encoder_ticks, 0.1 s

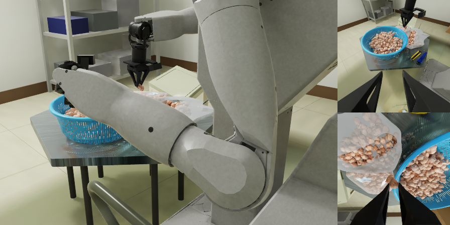R joints -62 -39 82 100 32 26 80, 540 -63 174, 7 0 -100, 2 100 1, 21. L joints -32 20 26 -130 0 30 68, 358 290 240, 55 -65 -53, -76 -65 0, 46. Camera -439 855 571, 62 -69 -36, -75 -66 -1
1345,1606,2986,3187,2407,2345,2963,21,1689,2279,2344,569,2051,2392,2818,46

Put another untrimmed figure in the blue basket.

1328,1723,2991,3086,2397,2336,2978,15,1689,2279,2344,569,2051,2392,2818,47
